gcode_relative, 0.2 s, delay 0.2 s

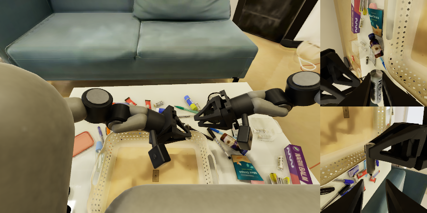R 347 -55 170, 0 85 -52, 0 52 85, 29. L 314 -15 144, 0 -85 -53, -1 53 -85, 14. Base. Camera 65 61 521, 69 -1 -72, 0 -100 1

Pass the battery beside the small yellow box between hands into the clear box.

T1 G91 G1 X0.8 Y3.9 Z-5.9 A-0.3 B-0.2 C-0.2 S29.9
T2 G91 G1 X0.0 Y0.0 Z0.0 A-0.1 B-0.1 C0.1 S0.0
